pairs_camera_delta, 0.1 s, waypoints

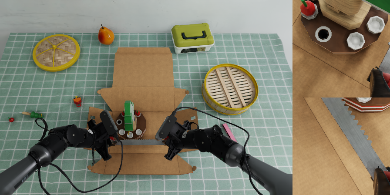R 74 151 796, -42 19 89, 52 -75 41, 17. L -122 151 794, 43 21 88, 47 77 -42, 17. Camera 851, 0 -47 -88

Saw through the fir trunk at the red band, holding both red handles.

R: position x=+16 y=+18 z=+5 rotation rx=-0.4 ry=-0.5 rz=-1.2 grip=-17 | L: position x=+15 y=+17 z=+6 rotation rx=-0.2 ry=+0.2 rz=-0.3 grip=-17
